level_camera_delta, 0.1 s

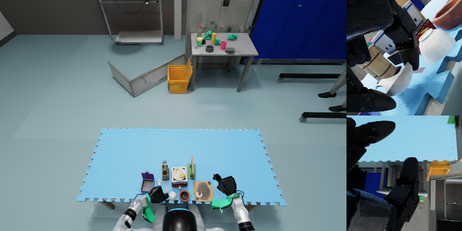R 219 994 323, -26 85 45, -43 -52 74, 39, tips -3 59 135, -5 105 133, -43 38 56. L -122 1143 295, -4 87 50, -100 -1 -6, 41, tips 9 -62 134, 7 -109 136, -38 -38 67. Camera 1182, -2 77 64, 100 3 0

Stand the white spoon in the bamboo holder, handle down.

R500500500500500500506i500499500 L502479496500500500459t500500500i500499500
